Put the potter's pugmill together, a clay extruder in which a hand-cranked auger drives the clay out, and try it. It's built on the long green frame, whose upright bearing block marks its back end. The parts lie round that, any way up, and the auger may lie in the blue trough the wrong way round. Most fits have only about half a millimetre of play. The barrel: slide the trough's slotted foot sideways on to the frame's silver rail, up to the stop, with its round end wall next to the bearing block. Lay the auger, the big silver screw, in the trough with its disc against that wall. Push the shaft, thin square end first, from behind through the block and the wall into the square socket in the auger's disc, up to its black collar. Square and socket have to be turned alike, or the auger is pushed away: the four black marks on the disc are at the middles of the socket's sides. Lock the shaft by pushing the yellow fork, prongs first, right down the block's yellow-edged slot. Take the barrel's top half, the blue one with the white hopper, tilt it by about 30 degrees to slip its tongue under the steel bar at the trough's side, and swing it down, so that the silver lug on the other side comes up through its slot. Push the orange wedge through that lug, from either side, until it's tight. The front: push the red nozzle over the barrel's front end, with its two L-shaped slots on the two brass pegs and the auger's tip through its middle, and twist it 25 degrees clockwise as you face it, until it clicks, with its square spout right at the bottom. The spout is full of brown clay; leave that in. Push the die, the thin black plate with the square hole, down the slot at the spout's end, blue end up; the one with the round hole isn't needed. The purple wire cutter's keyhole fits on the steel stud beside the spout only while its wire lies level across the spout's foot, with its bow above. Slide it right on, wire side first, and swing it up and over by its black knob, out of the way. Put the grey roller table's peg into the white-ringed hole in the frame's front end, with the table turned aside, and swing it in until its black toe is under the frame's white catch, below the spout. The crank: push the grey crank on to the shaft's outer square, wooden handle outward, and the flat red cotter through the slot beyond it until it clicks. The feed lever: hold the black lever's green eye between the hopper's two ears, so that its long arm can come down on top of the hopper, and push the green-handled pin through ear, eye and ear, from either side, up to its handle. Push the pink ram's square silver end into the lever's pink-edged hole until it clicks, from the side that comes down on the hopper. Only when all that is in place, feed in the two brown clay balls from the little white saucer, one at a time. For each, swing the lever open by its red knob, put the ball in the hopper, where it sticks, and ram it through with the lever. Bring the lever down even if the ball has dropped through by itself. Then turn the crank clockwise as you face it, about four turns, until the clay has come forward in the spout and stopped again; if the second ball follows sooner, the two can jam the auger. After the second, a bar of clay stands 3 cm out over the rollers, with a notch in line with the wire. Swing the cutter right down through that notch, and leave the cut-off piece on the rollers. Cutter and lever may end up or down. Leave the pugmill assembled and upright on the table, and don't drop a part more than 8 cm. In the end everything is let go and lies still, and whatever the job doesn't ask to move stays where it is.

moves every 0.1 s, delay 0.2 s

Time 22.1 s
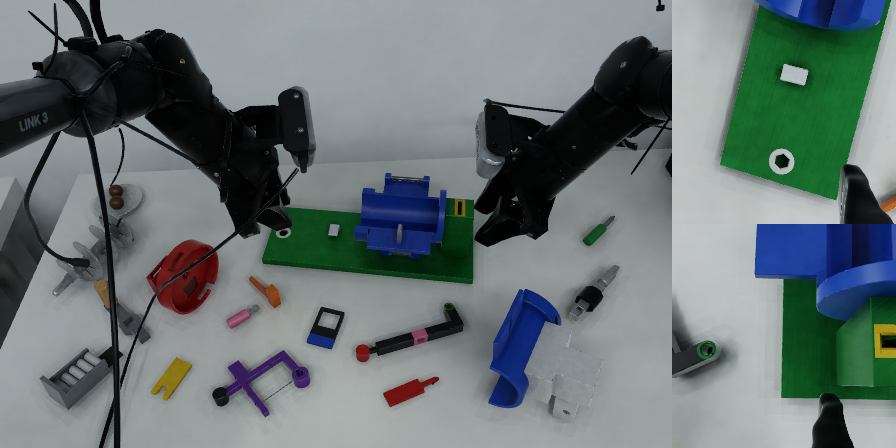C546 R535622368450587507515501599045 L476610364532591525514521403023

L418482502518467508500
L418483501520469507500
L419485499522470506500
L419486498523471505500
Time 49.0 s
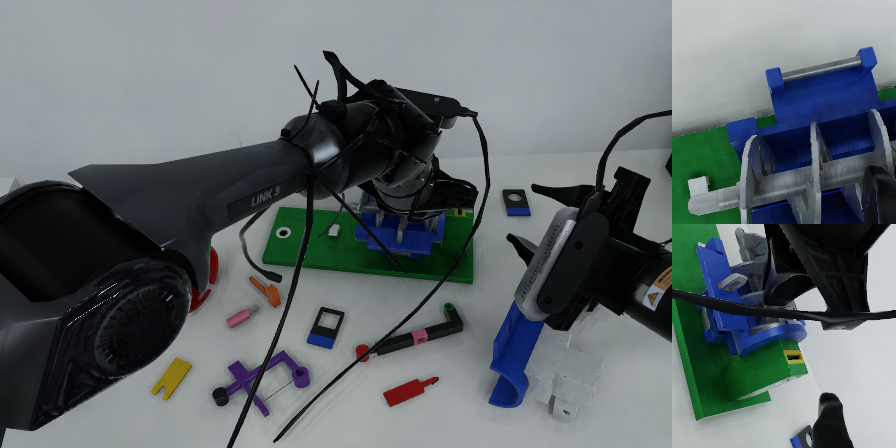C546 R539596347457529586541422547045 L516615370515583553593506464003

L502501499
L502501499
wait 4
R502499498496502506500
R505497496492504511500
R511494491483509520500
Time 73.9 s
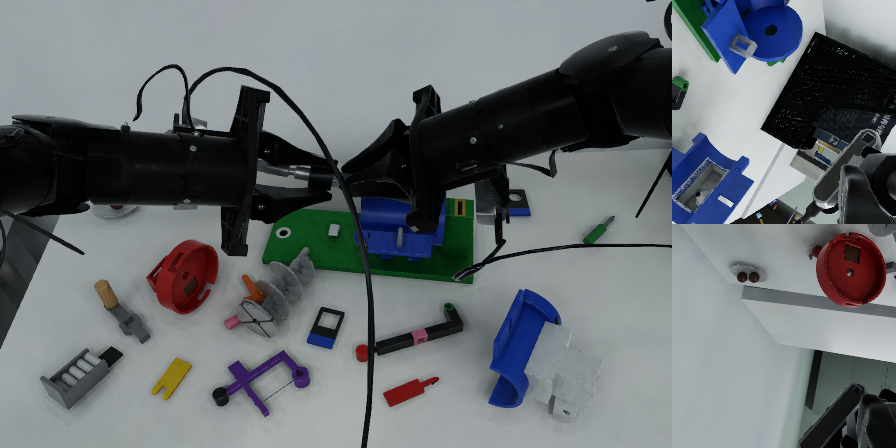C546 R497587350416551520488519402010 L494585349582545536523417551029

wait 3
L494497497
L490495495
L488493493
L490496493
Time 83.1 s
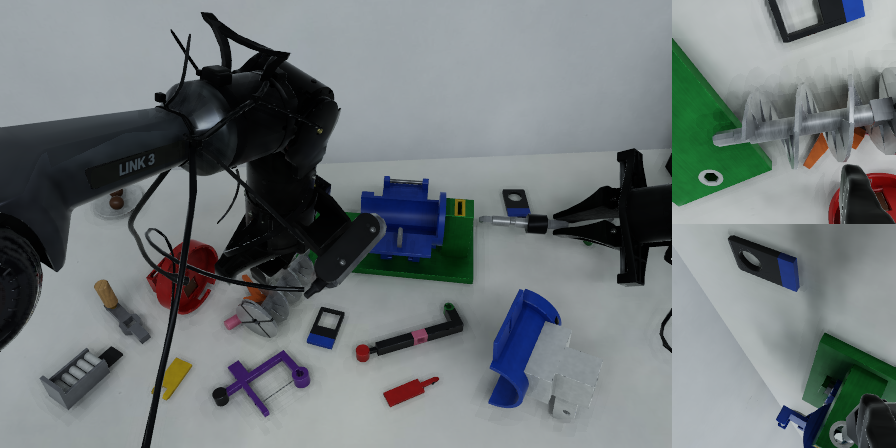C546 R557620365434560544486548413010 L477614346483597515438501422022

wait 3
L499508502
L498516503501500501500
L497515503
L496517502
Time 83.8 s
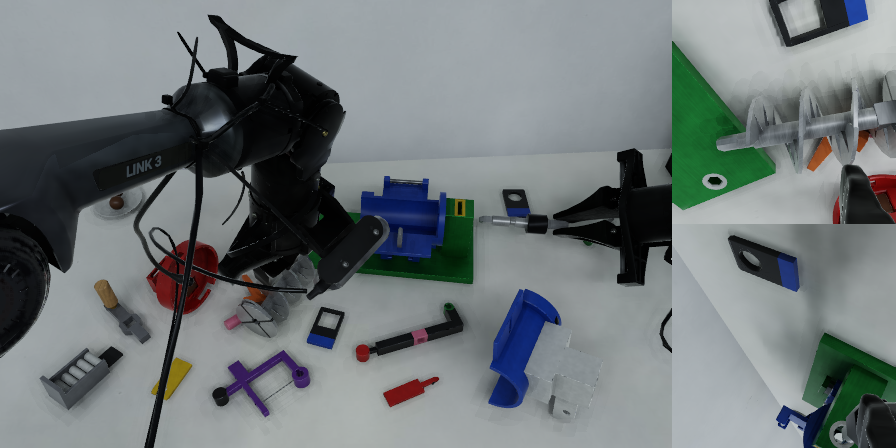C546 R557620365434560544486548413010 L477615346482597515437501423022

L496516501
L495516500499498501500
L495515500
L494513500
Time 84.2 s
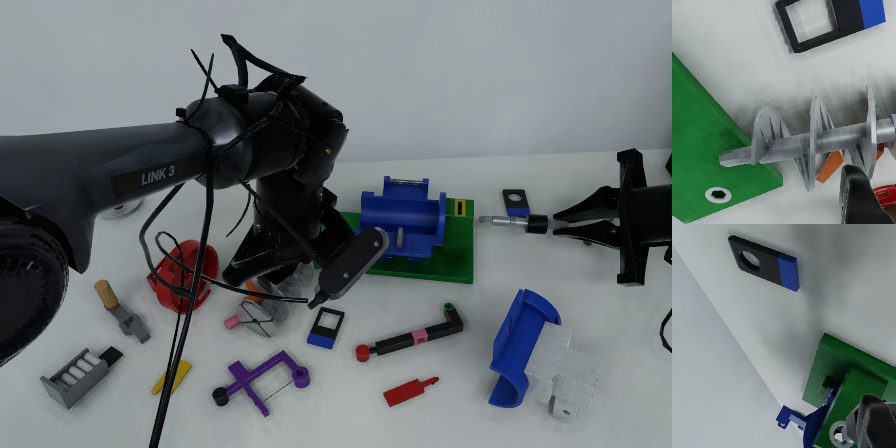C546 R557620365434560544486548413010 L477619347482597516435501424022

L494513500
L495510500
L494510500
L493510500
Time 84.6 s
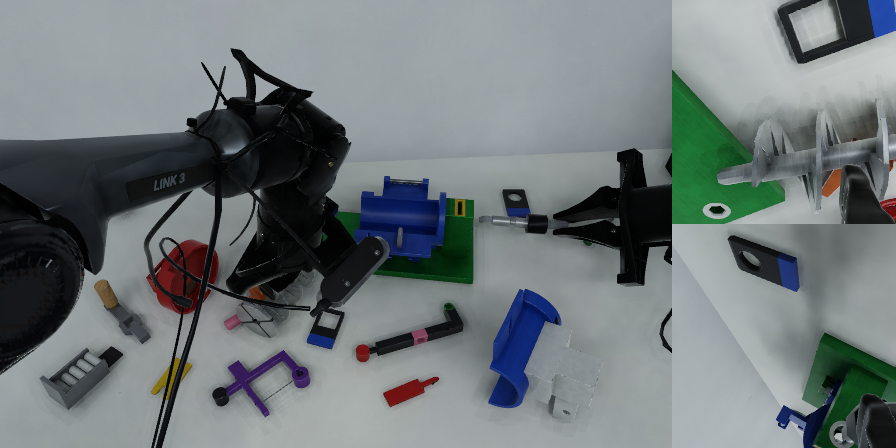C546 R557620365434560544486548413010 L477623348481597516435500424022

L493509500
L494506499
L495505498
L495504498
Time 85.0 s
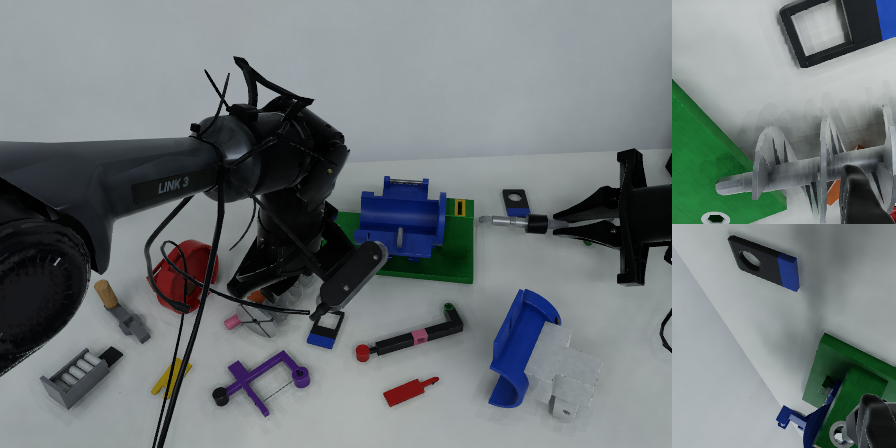C546 R557620365434560544486548413010 L477624348481597516435500424022

L495504498
L495503498
L495503499
L497501500
hold
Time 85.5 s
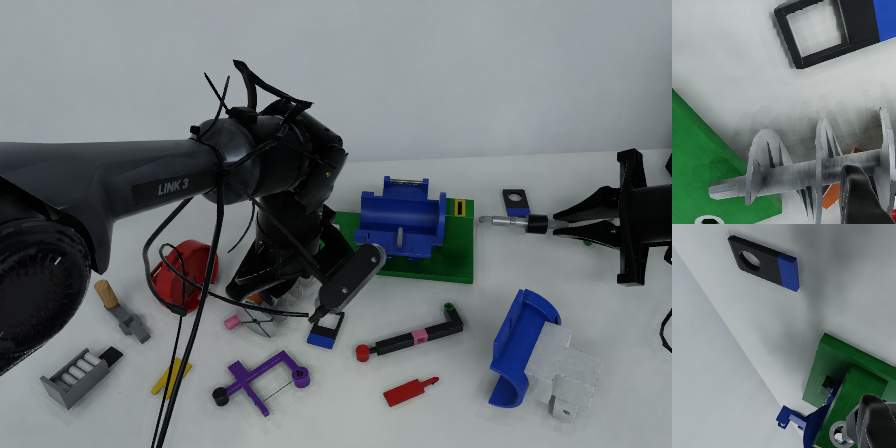C546 R557620365434560544486548413010 L476625348481597515436500423022

hold
L500500500500499500478
L500500500500500500478
L500500500500500500491
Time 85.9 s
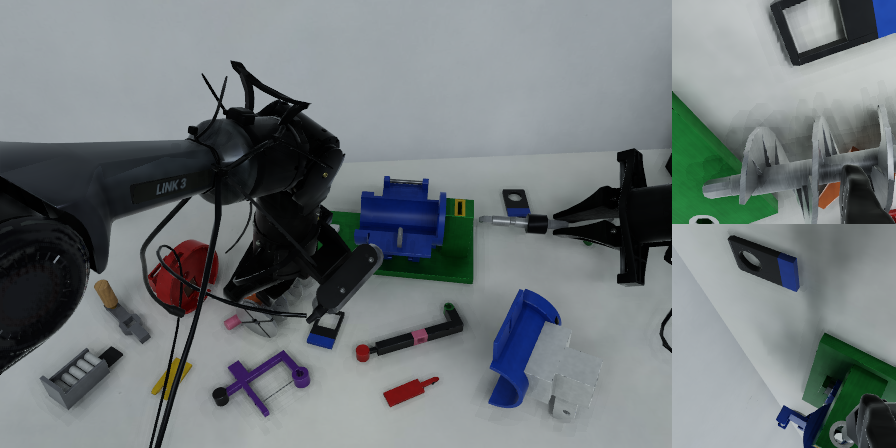C546 R557620365434560544486548413010 L476626348481597515437500423016

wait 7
L500495500
L500490500
L500483500
L501476501
L507460510508491495497
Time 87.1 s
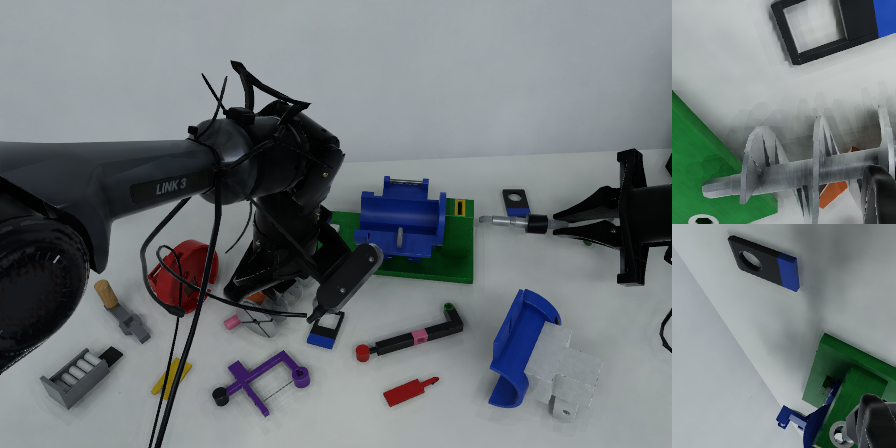C546 R557620365434560544486548413010 L476625348480597515437499422004

L513447519516482491497
L520446523522471486497
L524450524524465483497
L529460521523462480497
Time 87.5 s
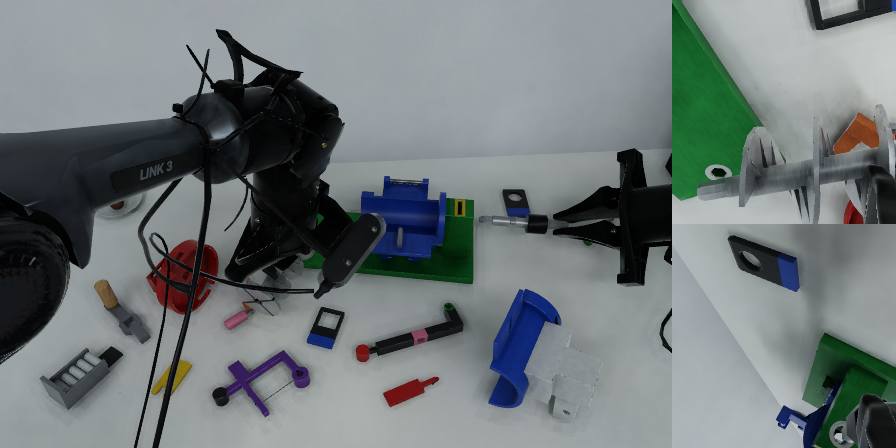C546 R557620365434560544486548413010 L477616351482596521446508416003

L533467520523461478497
L537470521523462475497
L539471521522462472497
L540473521521463469497
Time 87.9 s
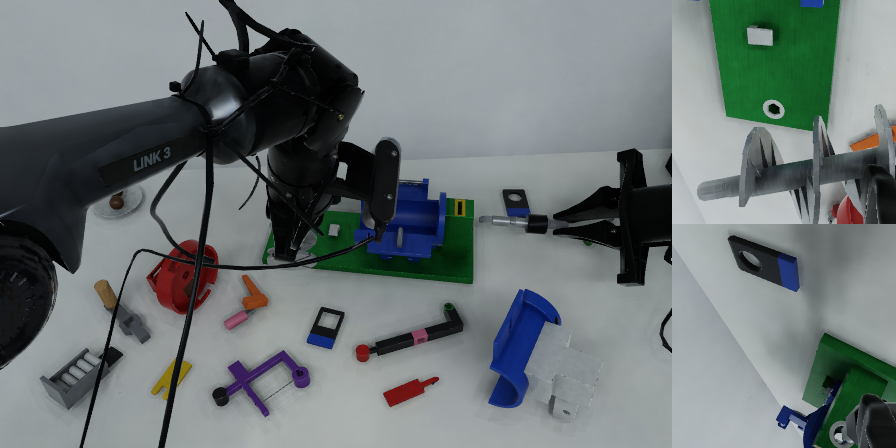C546 R557620365434560544486548413010 L484607357486592536488535407003

L541476520520464468497
L542478519519466467497
L543478518518467465497
L542480516517469464497
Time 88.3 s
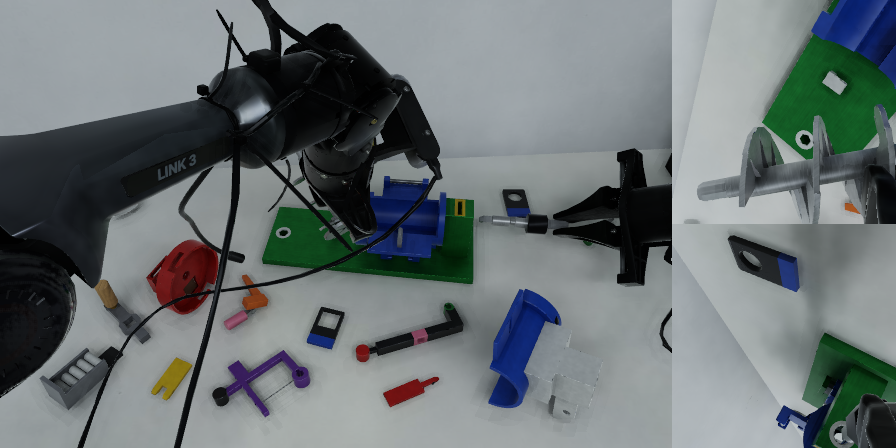C546 R557620365434560544486548413010 L494602363492585552538550423003

L540482514516471463497
L537491512512474465497
L534500510509477467497
L525509507505483475497
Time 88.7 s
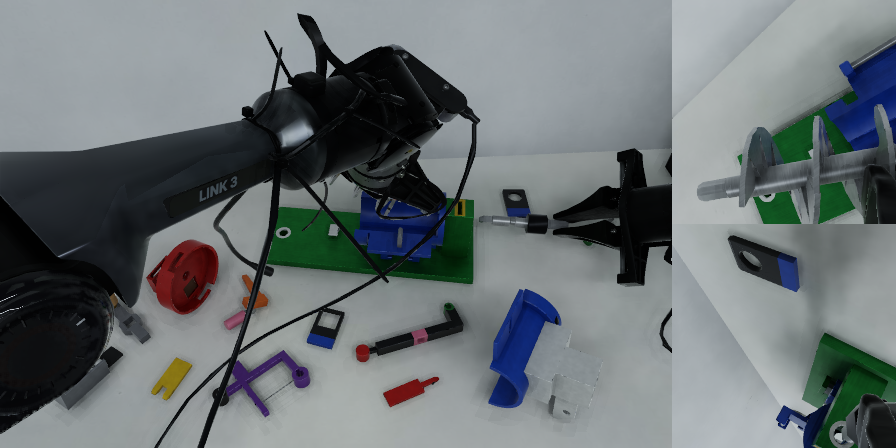C546 R557620365434560544486548413010 L505600367499576564578541452003

L518513504502488481497
L512512502501494489497
L509509501502497494497
L508505501502500496497
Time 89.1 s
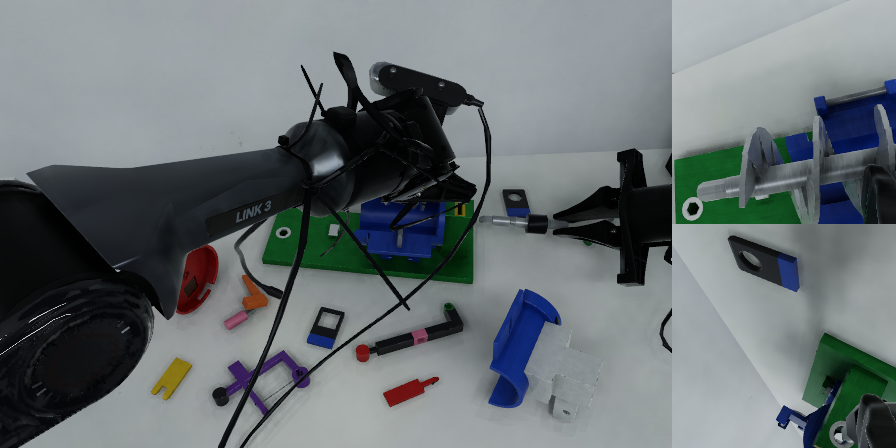C546 R557620365434560544486548413010 L511605369504573568593522472003

L507503500502501497497
L508499500502501498497
L507495500502501498497
L507493500502501498497
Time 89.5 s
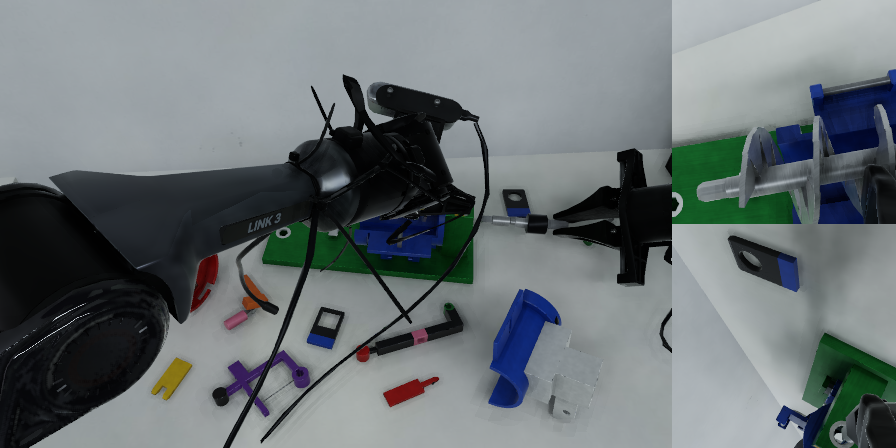C546 R557620365434560544486548413010 L511610369504573568595519474003

L507492500502501498497
L507491500502501498497
L507491500502501498497
L506492500502501498497
L505492501
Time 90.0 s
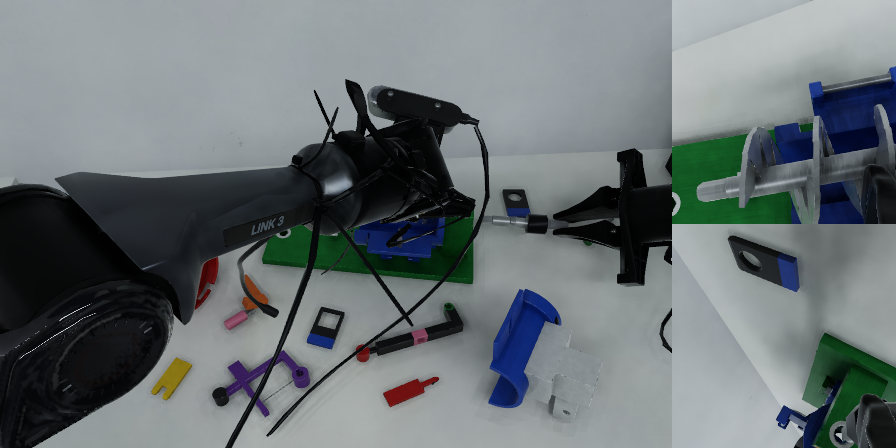C546 R557620365434560544486548413010 L512610369504573568595520474003

L503493501
L502494501
L501495501
L501496501
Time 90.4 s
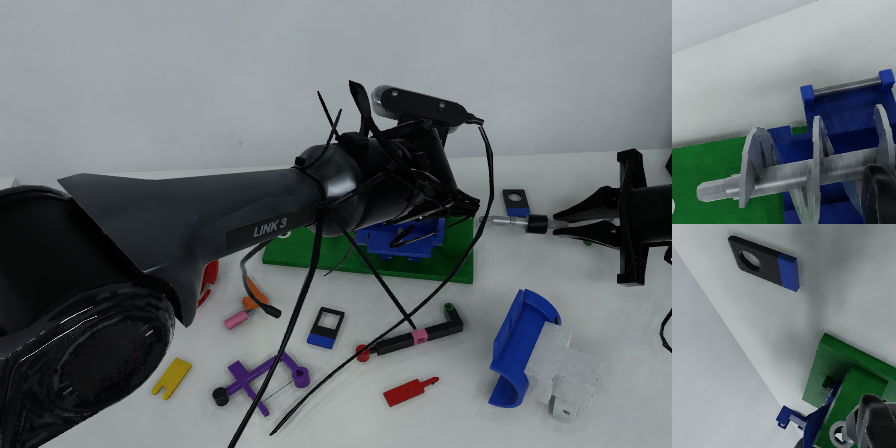C546 R557620365434560544486548413010 L513610369505572569595519474003

L501496501
hold
hold
hold
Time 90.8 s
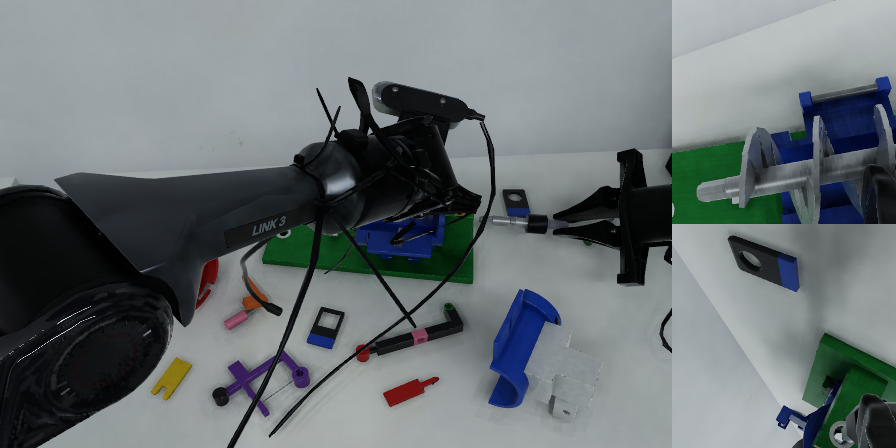C546 R557620365434560544486548413010 L513609369505572570595518474003

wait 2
L499501497499502497497
L498501495498503494497
L498503495498503494497
L497506497498501497497
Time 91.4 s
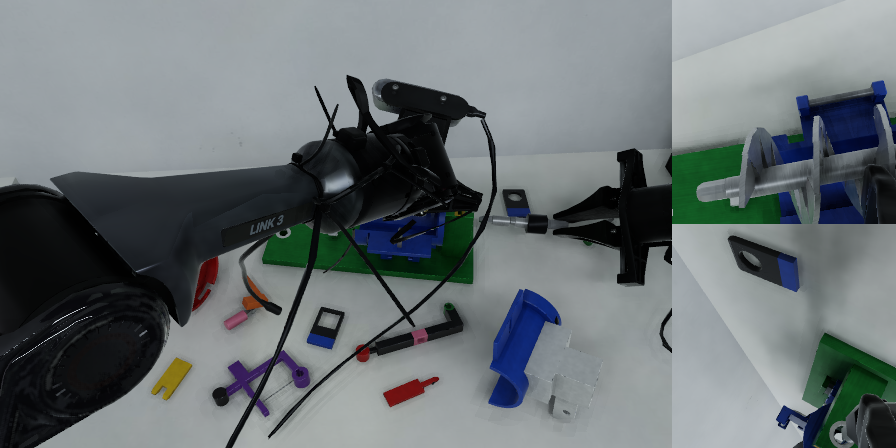C546 R557620365434560544486548413010 L514608369508571570595517473003

L495507499
L496507499
L496507499
L496507499
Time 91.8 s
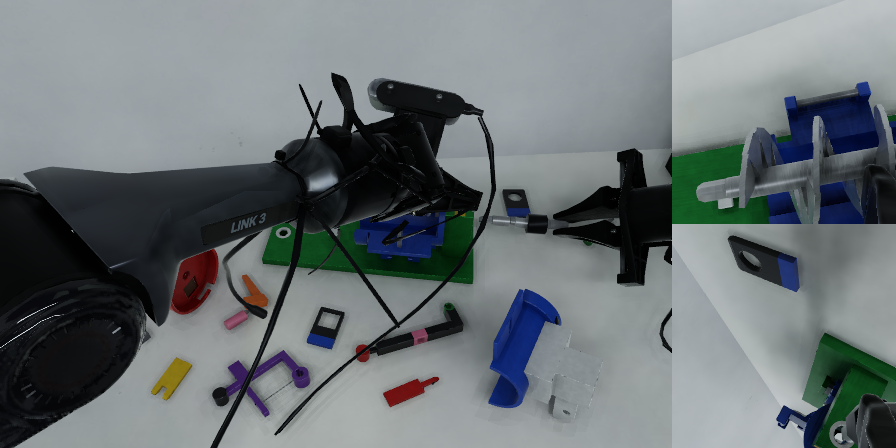C546 R557620365434560544486548413010 L514607368512571569595513470003

L496506499
L497504500
L498502500
hold
hold
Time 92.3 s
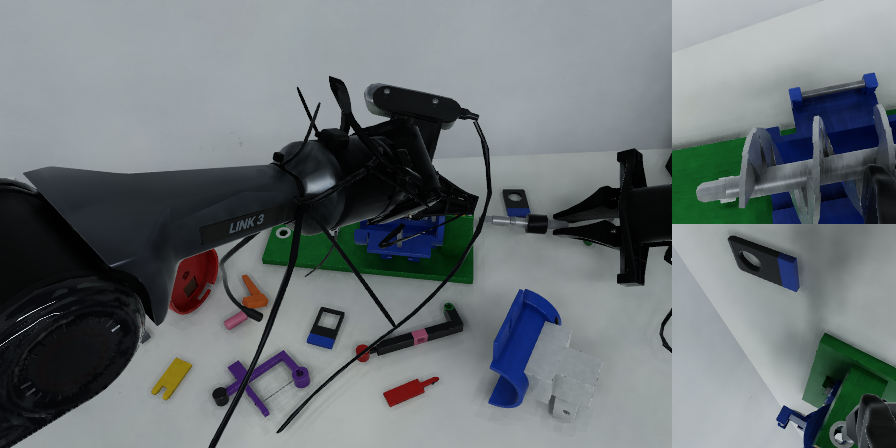C546 R557620365434560544486548413010 L513608368512572569595513471003

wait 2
L500505500
L500511500
L500515500
L499517501
L499515501
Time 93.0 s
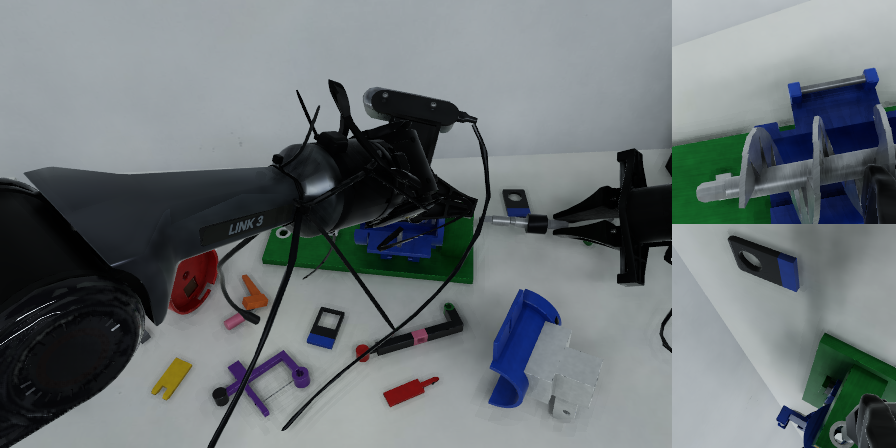C546 R557620365434560544486548413010 L513610367512572568595512471003

L499514501
L500513501
L500513501
L500511501
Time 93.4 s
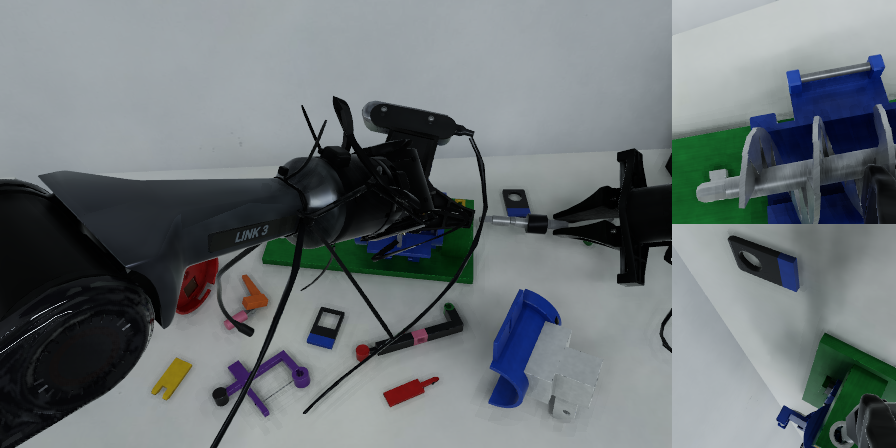C546 R557620365434560544486548413010 L513613367512572568595512471003

L503509500
L506507500
L506505500
L505503501
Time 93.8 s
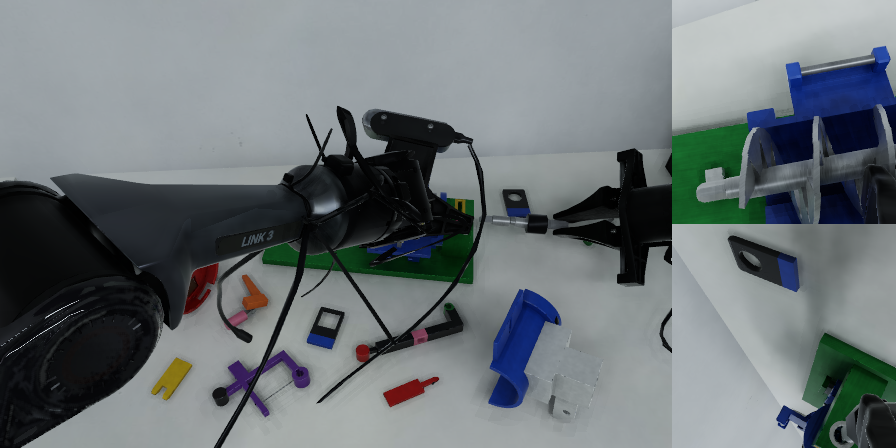C546 R557620365434560544486548413010 L513616367512572568595512471003

L505500501
L504500500
L504500500
L503500500
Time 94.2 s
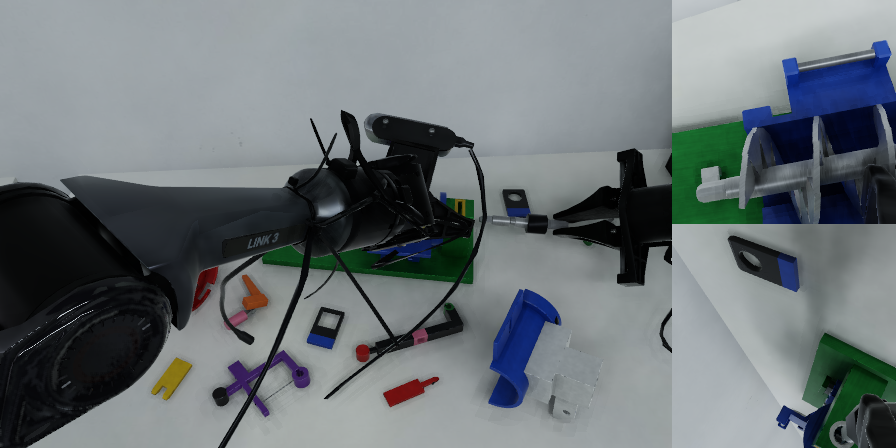C546 R557620365434560544486548413010 L514617368512572568595512471003

L502500501
hold
hold
hold
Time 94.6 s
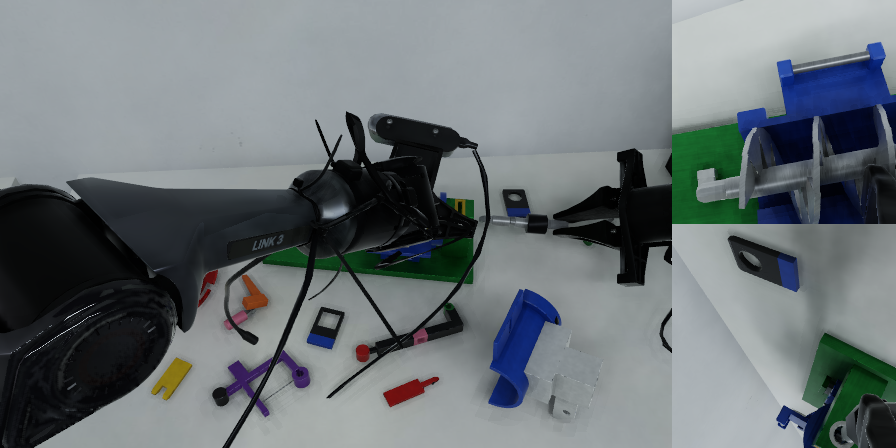C546 R557620365434560544486548413010 L514617368512572568595512471003

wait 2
R498499501
R495499502501499499490
R494499502
R495499502
R497498503
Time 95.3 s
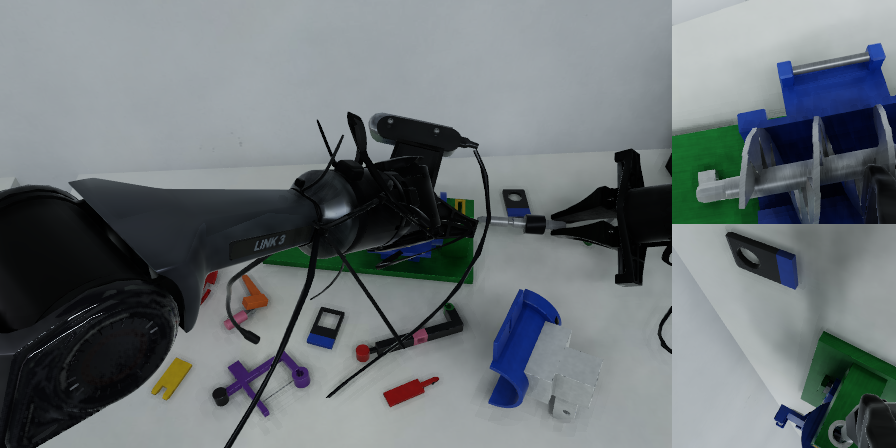C546 R556620365433561544487548413010 L514617368511572569595513471003

R497498503
R498498503
R499498503
R500498502
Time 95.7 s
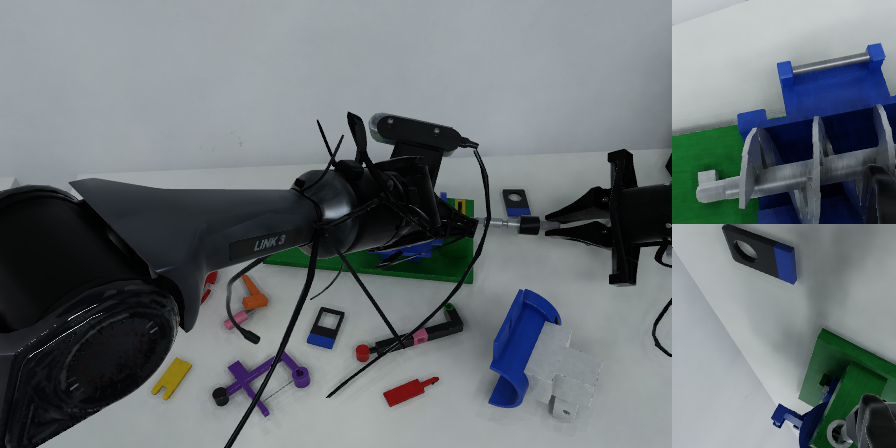C546 R555620365434561543487548413010 L515617368511572569595513471003

R500498502
R500498502
R500498502
R500498502
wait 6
R499500500
R497500500
R496500500
R495500500
R495500500
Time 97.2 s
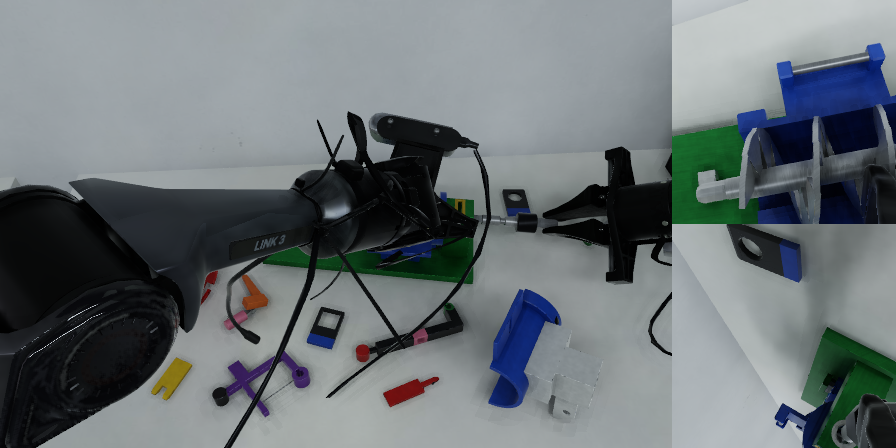C546 R554620366434561544487548413010 L515617368511572569595513471003

R495500501
R496500500
R498500500
hold
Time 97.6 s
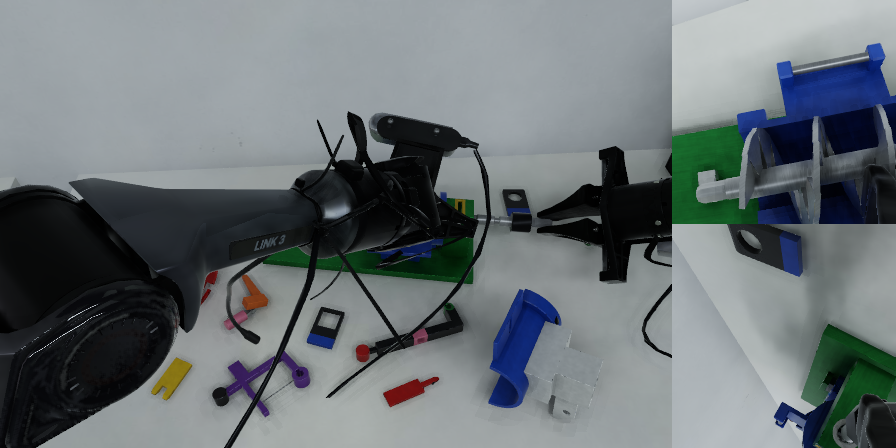C546 R553620366434561544487548413010 L515617368511572569595513471003

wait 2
R496500500 L501500499500500500514
R493500501 L502500499500500500507
R494500501 L502500499
R494500501 L501502499
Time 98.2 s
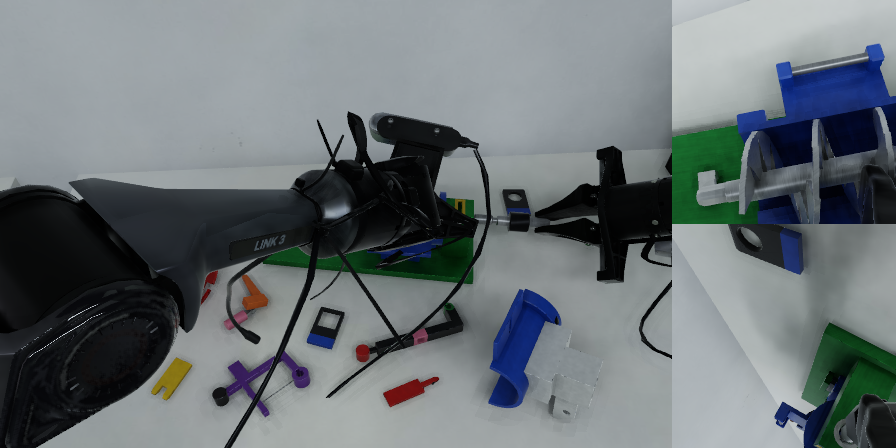C546 R552620366434561544487548413010 L515617368511572569595513471009

R492500501 L500503499
R492500501 L499503499
R489500501 L499502499
R489500501 L499502499
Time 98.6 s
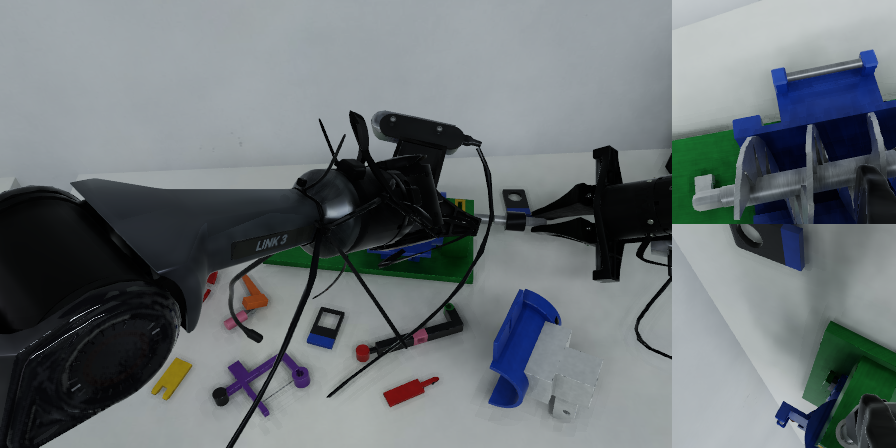C546 R551620366434561544487548413010 L515616368512571569595513471010

R493500501
R497500500
hold
hold
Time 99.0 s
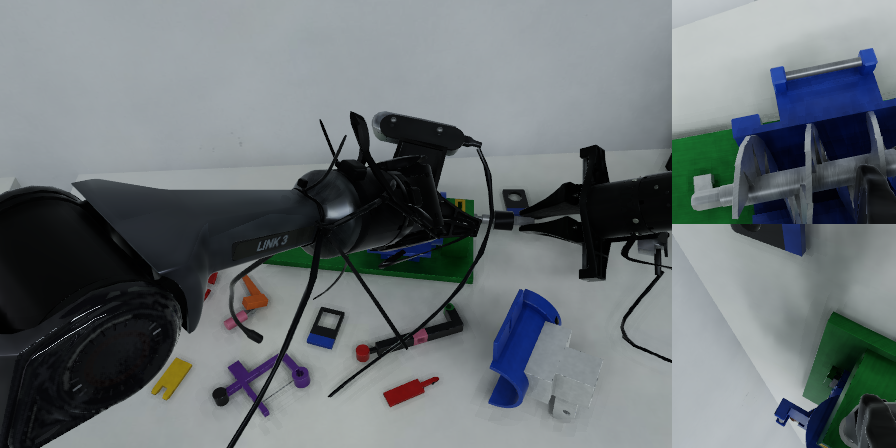C546 R548620367434561544487548413010 L515616368512571569595513471010

hold
R500500500495500501490
R500500499490501502490
R500500499485501503490
R499501498483500504490
R500501498483500504490
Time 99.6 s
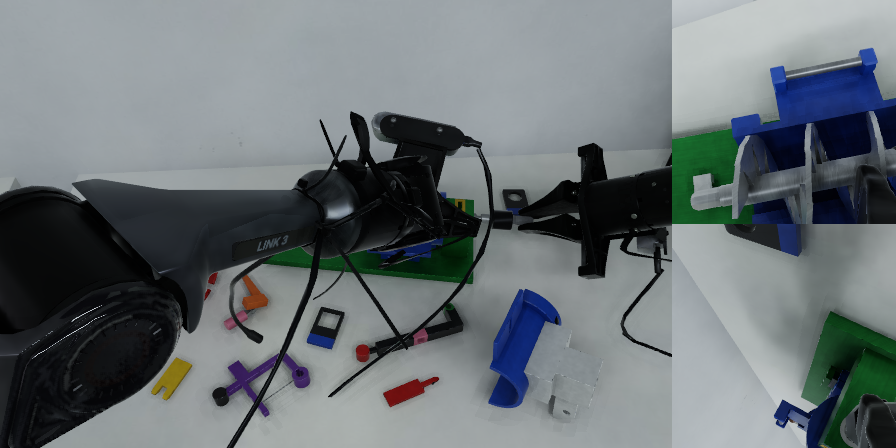C546 R548620367434563541486544411010 L515616368512571569595513471010

R500501498483500503490
R501500498482500503490
R501500498482500503490
R501500498482500503490
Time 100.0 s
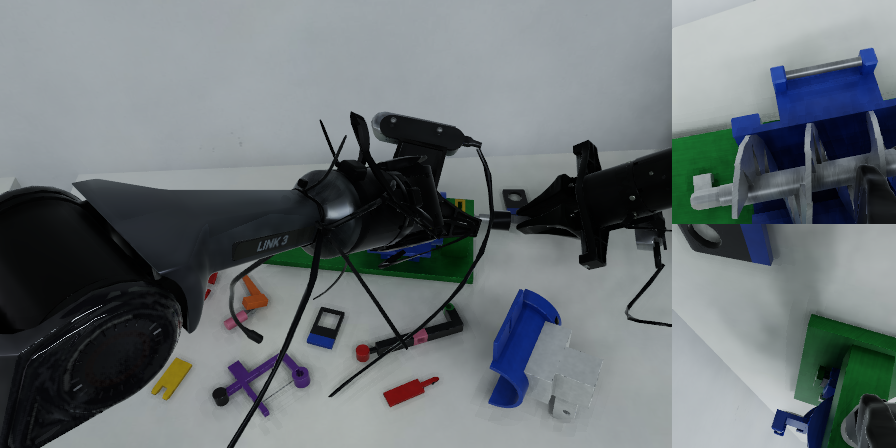C546 R547620367432567530485527405010 L515616368512571569595513471010

R501500498482500503490
R501500498487500503490
R501501498493501502490
R501500498497501501490
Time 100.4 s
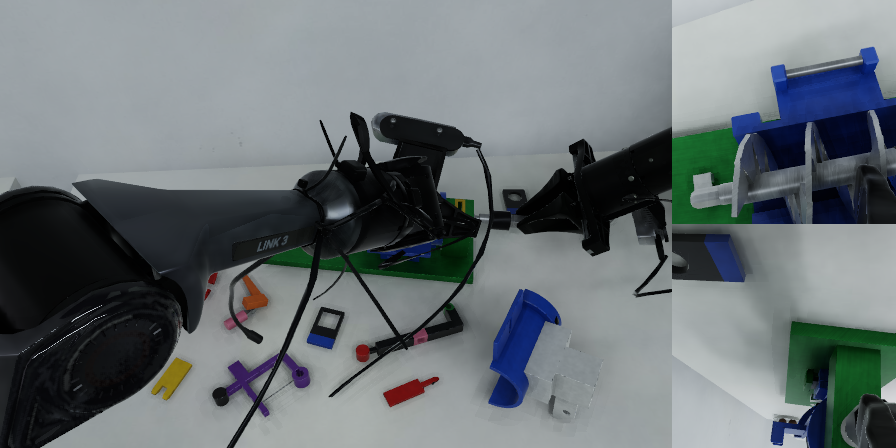C546 R547620367430569517485509402010 L515617368512572569595513471010

hold
hold
R498500500
R495500500
R493500501
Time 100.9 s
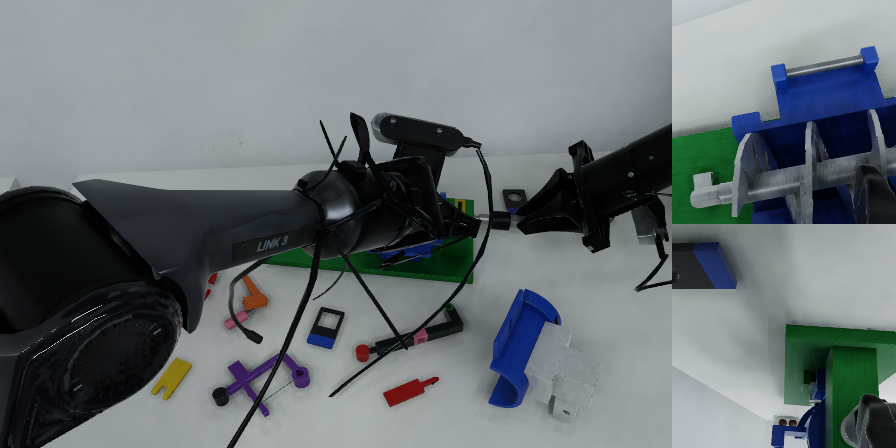C546 R547620366429569515484505401010 L515617368512572569595513471010

R492500502
R490500503
R488500503
R488500503
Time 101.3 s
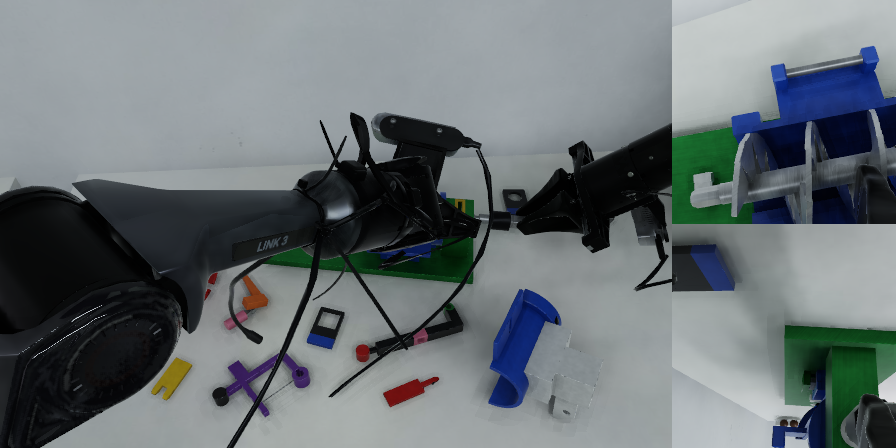C546 R547620366429569515484505401010 L515617368512572569595513471010

R488500503
R489500503
R489500503
R489500503
R488500503
R490500502
R491500501
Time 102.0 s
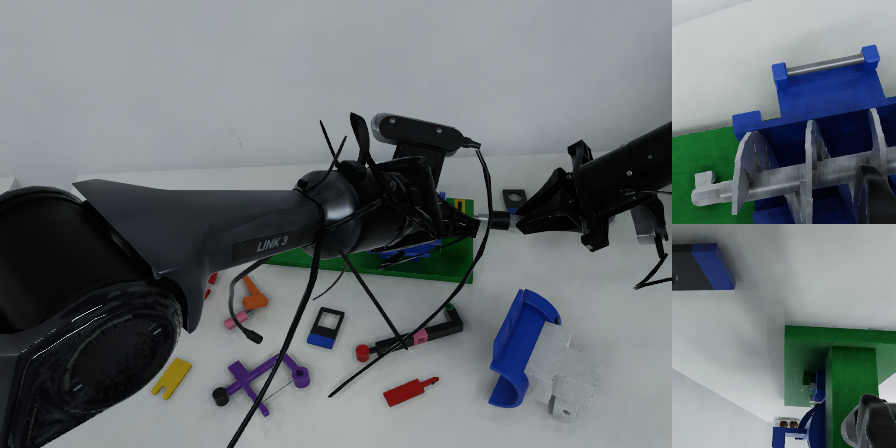C546 R547620367430570515484504401010 L515617368511572569595513471010

R492500501 L502499499
R492500501 L503499499
R492500500 L503499499
R492500500 L503499499
R492500500 L503499499
R492500500 L502499499
R492500500 L502499499
R492500500 L502499499
R492500500 L502499499
R492500500 L502500499
R499500499 L502500499
R506500498
R505500500494499501490
R503501503490499502490
R502502501495500501490
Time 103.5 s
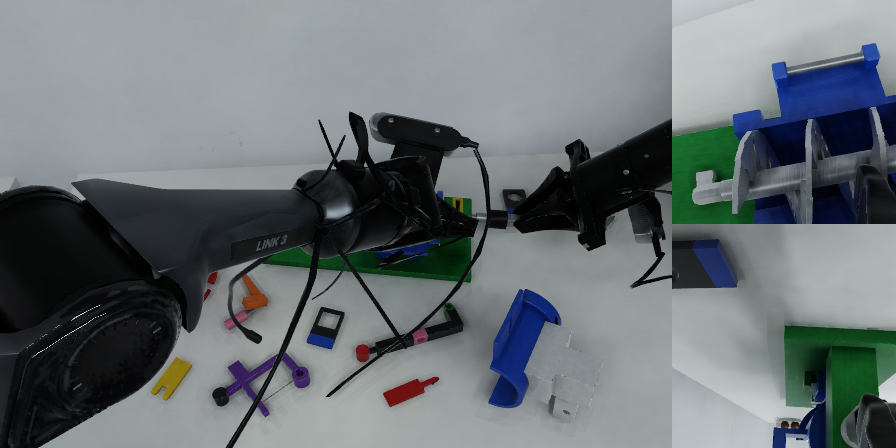C546 R547620367430570514484504401010 L514617368511572569595513471010

R502502498504501500490
R500502496511501498490
R499501495515501498490
R499499496507500499490
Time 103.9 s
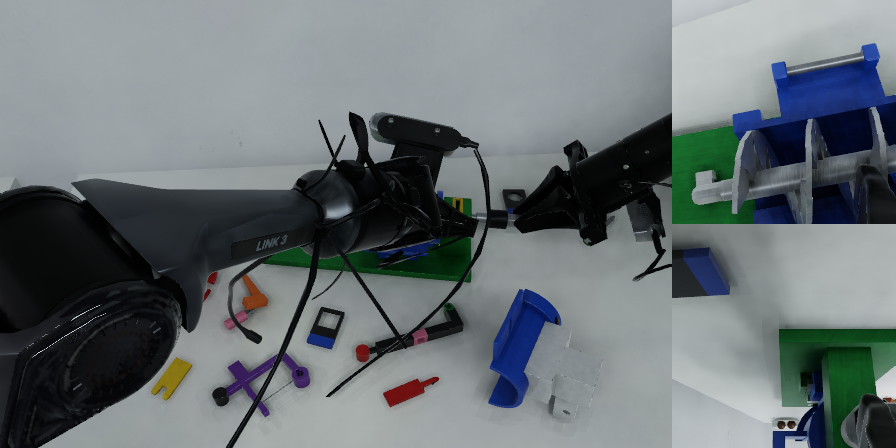C546 R547620367429569511484500401010 L514617368511572569595513471010

R498498497497499500490
R498497499489499502490
R498497501485499502490
R497498501493500501490
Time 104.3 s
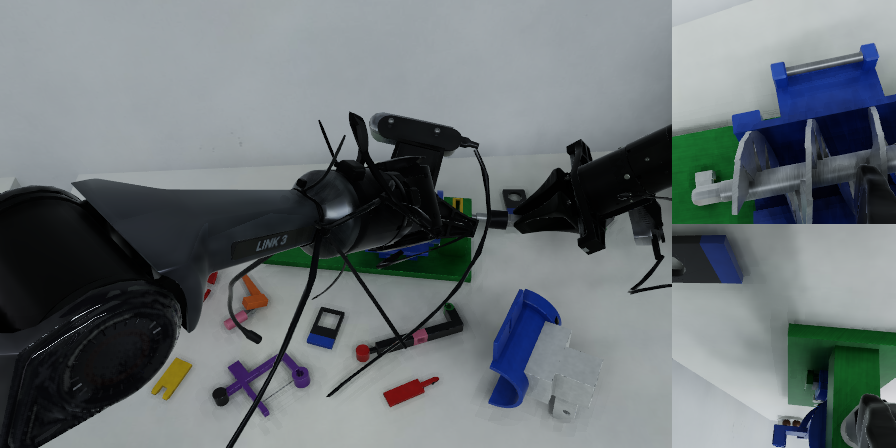C546 R547620367430570517484507402010 L514617368511572569595513471010

R496499501502501500490
R495500501511500499490
R494501500515500499490
R493501500507500500490
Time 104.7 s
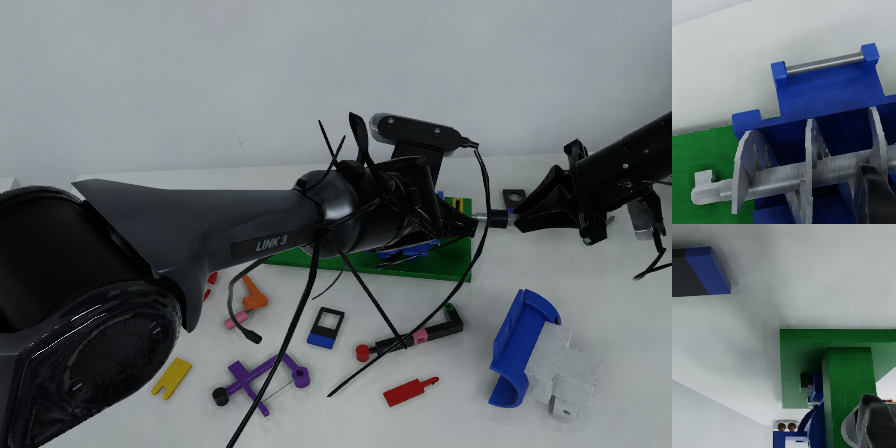C546 R547620367430570511484500401010 L514617368511572569595513471010

R492501499498500501490
R491500499495500501490
R491500500495500501490
R491500500497500501490
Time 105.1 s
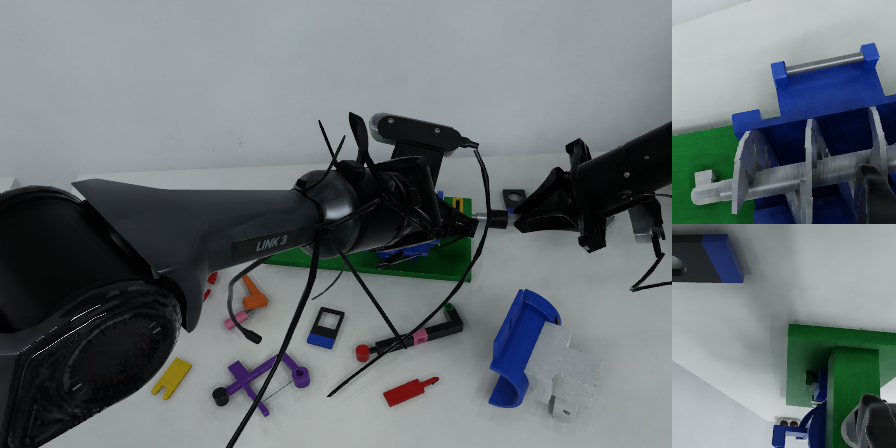C546 R547620367430570516485508401010 L514617368511572569595513471010

R491500500
R491500500
R491501500
R491500500
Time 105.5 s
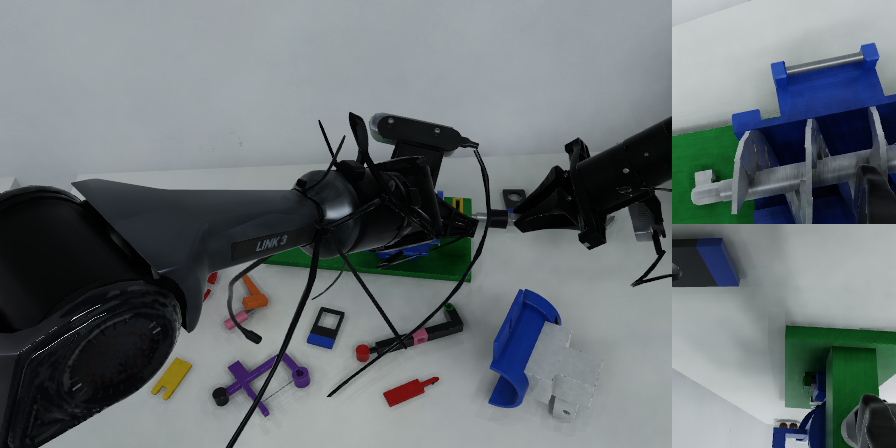C546 R547620367430570514485505401010 L514617368511572569595513471010

R491500500
R491501500
R491501500
R491500500
R491500500
R491500500
R491500500
R491501500
R494501500
R497500500
R497500499
R500500499
R503500499
R502500499
R505500498
R508500498
R508500498
R507500498
R507500498
R507500498
R507500498
R507500498
R506500498
R504500498
R504500498
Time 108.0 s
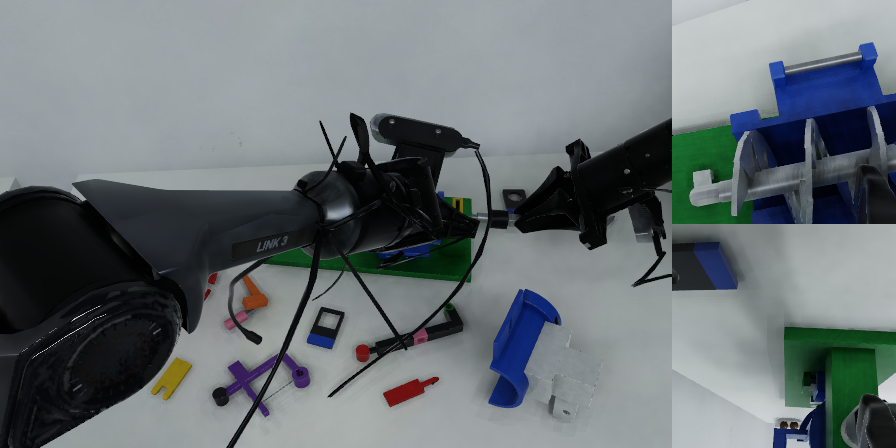C546 R547620367430570514484504401010 L515617368511572569595513471010

R504500498
R503500498
R502500499
hold
